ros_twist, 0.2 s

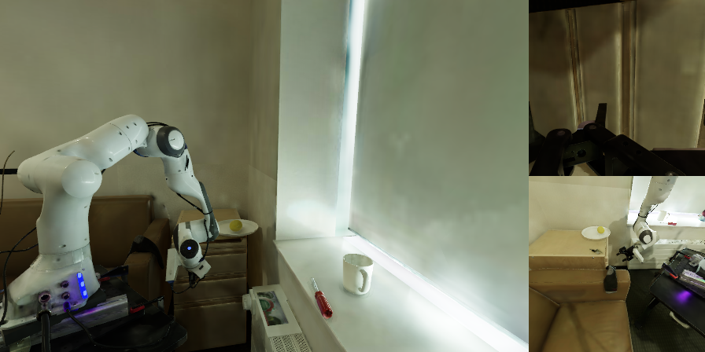R 526 152 -114, 48 61 -64, 41 49 77, 87. Camera -201 -843 520, 78 61 -14, 62 -79 2

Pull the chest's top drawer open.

twist: {linear: {x: 0.073, y: 0.079, z: -0.021}, angular: {x: 0.00, y: 0.00, z: 0.00}}
gripper: {position: 0.087}
